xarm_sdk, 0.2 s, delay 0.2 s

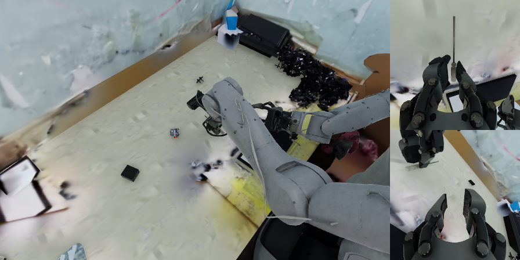R 431 -76 107, 95 29 -14, 31 -68 67, 29. L 501 32 56, 17 -23 -96, -14 -97 21, 9. Camera 221 476 754, 39 -43 -81, -75 -66 0
right.set_servo_cartesian([430.6, -76.0, 107.1, 101.5, -47.2, 98.8])
right.set_gripper_position(203)
left.set_servo_cartesian([500.7, 32.5, 55.5, 167.6, -11.3, -5.6])
left.set_gripper_position(62)

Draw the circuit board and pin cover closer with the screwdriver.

right.set_servo_cartesian([441.1, -54.9, 98.8, 101.3, -47.3, 99.0])
right.set_gripper_position(212)
left.set_servo_cartesian([506.1, 21.1, 71.3, 154.2, -10.4, 9.2])
left.set_gripper_position(0)
